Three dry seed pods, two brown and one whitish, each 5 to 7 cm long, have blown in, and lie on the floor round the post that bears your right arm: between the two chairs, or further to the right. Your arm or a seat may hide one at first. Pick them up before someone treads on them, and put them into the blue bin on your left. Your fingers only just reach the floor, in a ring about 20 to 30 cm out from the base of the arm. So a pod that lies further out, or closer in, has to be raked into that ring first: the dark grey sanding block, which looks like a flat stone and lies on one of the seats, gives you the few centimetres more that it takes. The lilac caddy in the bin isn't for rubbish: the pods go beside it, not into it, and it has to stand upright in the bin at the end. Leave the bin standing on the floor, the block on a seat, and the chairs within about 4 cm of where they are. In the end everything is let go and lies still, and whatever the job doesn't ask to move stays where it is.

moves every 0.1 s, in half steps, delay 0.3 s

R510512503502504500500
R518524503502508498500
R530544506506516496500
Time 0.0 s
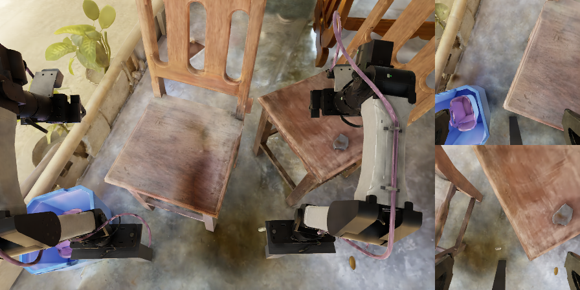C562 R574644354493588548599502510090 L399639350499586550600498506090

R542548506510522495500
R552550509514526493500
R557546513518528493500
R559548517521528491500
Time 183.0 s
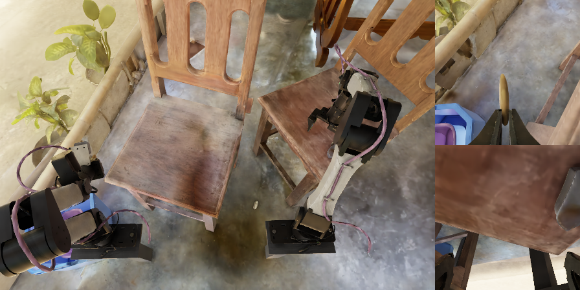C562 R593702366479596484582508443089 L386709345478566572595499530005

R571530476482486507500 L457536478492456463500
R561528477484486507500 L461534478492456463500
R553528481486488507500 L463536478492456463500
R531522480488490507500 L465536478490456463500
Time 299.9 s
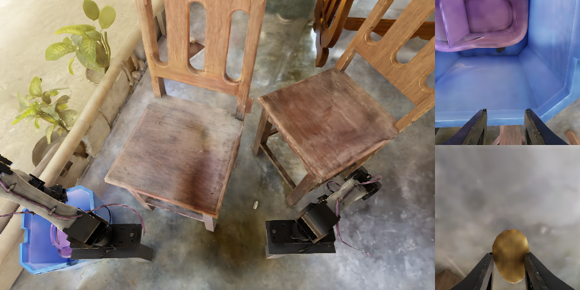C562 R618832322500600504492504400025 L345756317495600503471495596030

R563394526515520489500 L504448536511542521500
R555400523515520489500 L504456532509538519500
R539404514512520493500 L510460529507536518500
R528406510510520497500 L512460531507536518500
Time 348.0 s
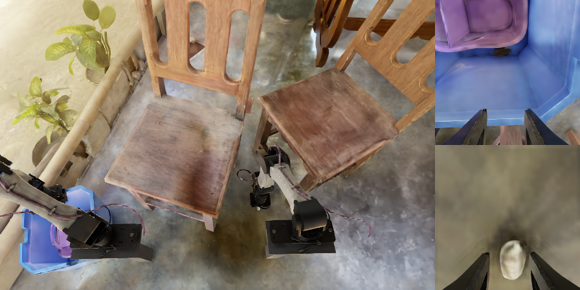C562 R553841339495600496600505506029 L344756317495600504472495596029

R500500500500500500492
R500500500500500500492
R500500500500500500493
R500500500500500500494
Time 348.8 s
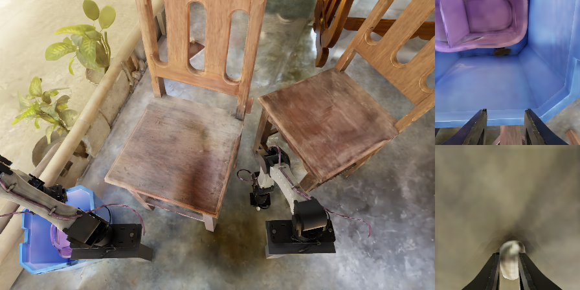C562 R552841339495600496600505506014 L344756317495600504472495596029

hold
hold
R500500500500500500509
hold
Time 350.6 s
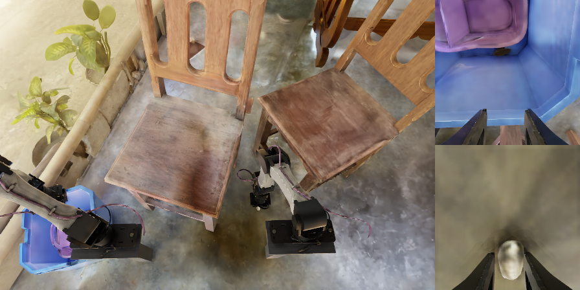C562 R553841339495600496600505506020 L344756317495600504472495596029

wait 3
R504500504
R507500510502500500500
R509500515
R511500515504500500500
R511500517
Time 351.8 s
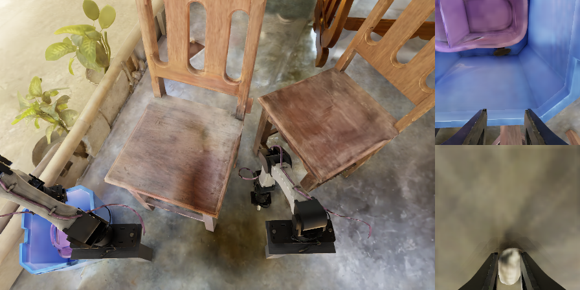C562 R554841342495600498600505505017 L344756317495600504472495596029

R515500517
R513500515
R509500515
R507500510
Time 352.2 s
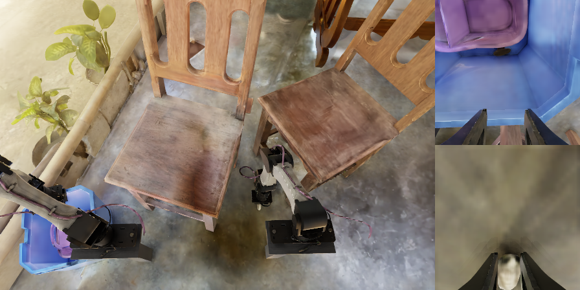C562 R555841344494600498600506506017 L344756317495600504472495596029

R506500506
R508500506
R508500506
R506500506
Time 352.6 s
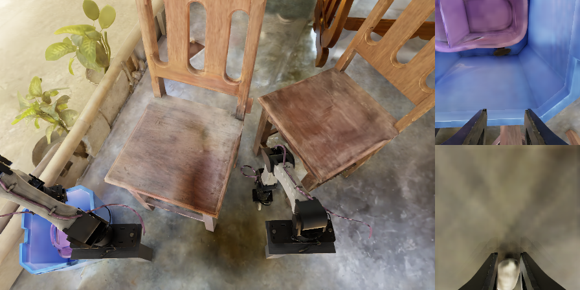C562 R555841345494600499600506506017 L344756317495600504472495596029

R506500506
R504500504
R502500504
hold
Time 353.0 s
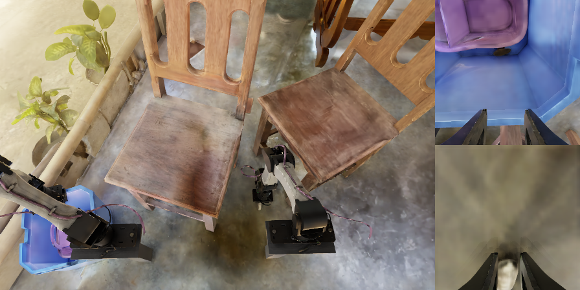C562 R556841345494600499600506506017 L344756317495600504472495596029

hold
hold
hold
R498500500500500502523
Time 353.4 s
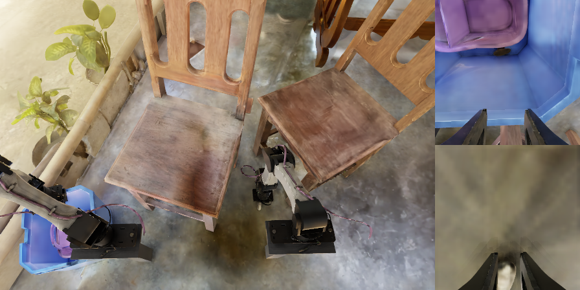C562 R556841345495600500600505506017 L344756317495600504472495596029

R498500500500500502523
R498500500500500502513
hold
hold
hold
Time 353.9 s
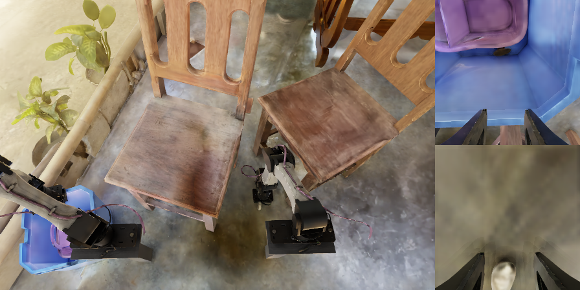C562 R556841345495600500600505506039 L344756317495600504472495596029

R497500490500502502500
R493500482498506500500
R491500475498508500500
R491500473496510500500
R491500475496510500500
R489500477498510500500
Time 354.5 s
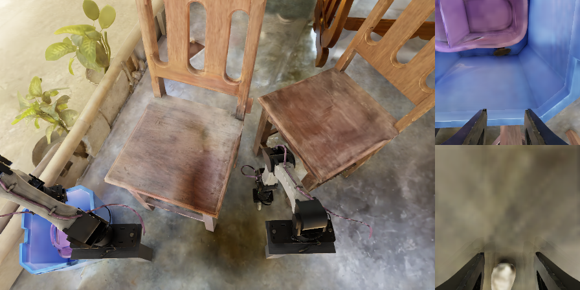C562 R557841345495600501600505505039 L344756317495600504472495596029

R487500477498510500500
R487500477498510500500
R489500481498508502500
R493500486498506502500
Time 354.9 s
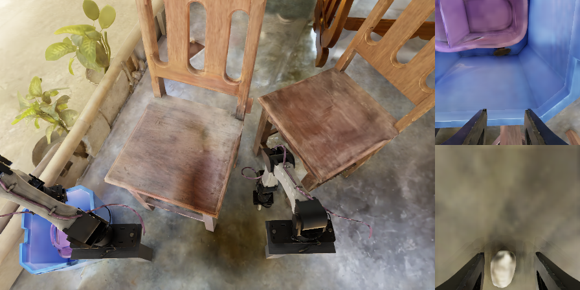C562 R556841342495600500600505501039 L344756317495600504472495596029

R494500492
R494500492
R492500492
R494500492
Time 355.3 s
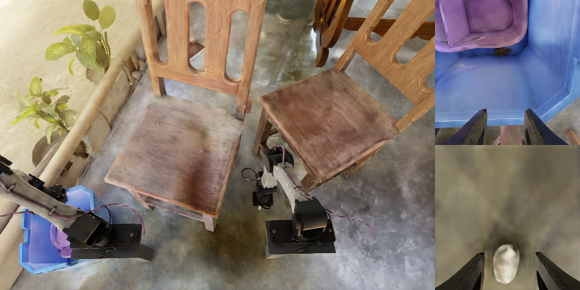C562 R556841341495600500600505499039 L344756317495600504472495596029

R494500492
R494500492
R496500494
hold
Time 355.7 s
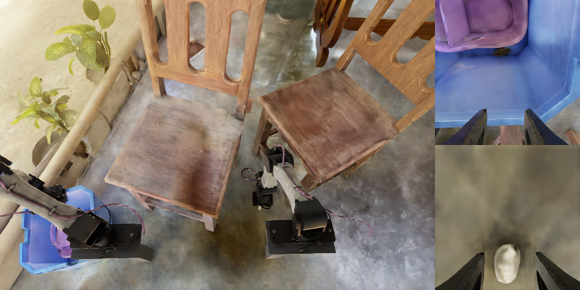C562 R555841341495600500600505498039 L344756317495600504472495596029

hold
hold
R500500500500500498495
R500500500500500498495
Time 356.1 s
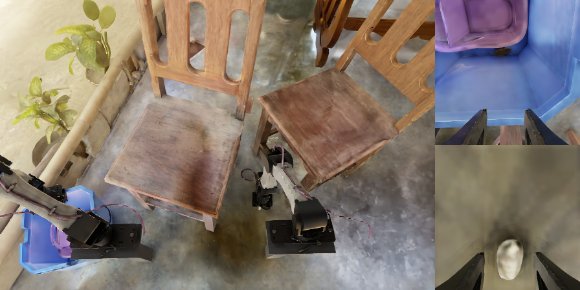C562 R555841340494600499600505497039 L344756317495600504472495596029

R500500500500500500492
R502500500500500500492
R502500500500500500492
R502500500500500498492
R502500500500500500493
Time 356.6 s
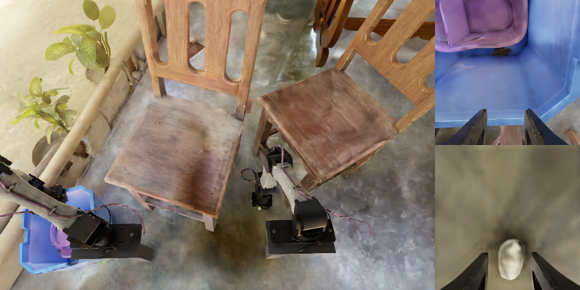C562 R555841340494600499600505497030 L344756317495600504472495596030

hold
hold
hold
hold
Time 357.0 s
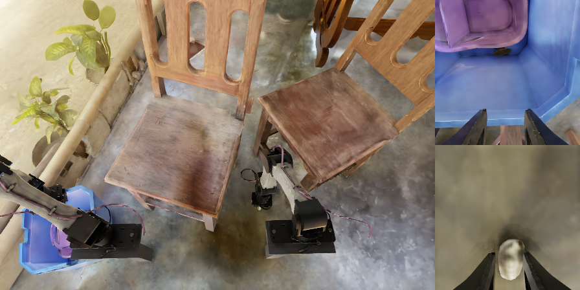C562 R555841340494600499600505497021 L344756317495600504472495596030

R502500498
R502500494
R502500494498500500495
R500500496498498500495
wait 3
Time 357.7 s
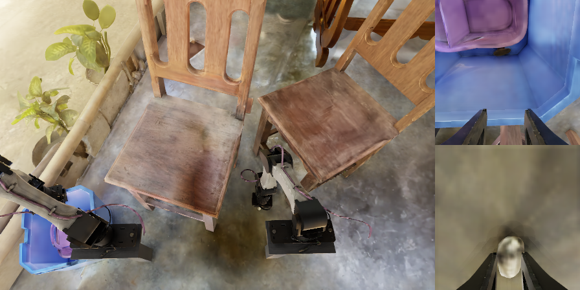C562 R555841339495600499600505497018 L344756317495600504472495596030

hold
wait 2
R500500498498492500500
R500500498500484500500
R500500500500470500500
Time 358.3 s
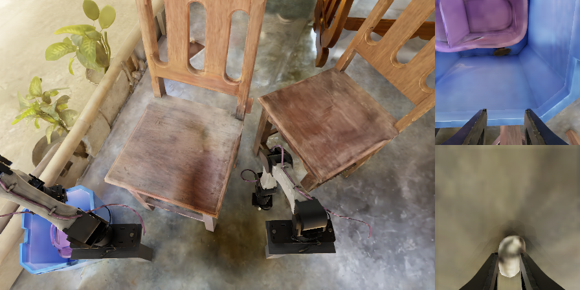C562 R555841339495600498600505498017 L344756317495600504472495596030

R500500500500458500500
R500500502502450500500
R500500500500446500500
R500500502502444502500
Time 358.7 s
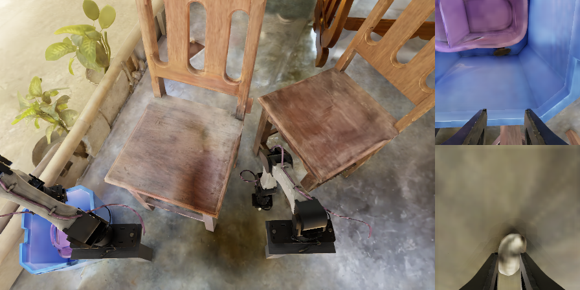C562 R555841338495600497600506506017 L344756317495600504472495596030

R500500504502442502500
R500500504502442502500
R500500508502442500500
R500500506502440500500
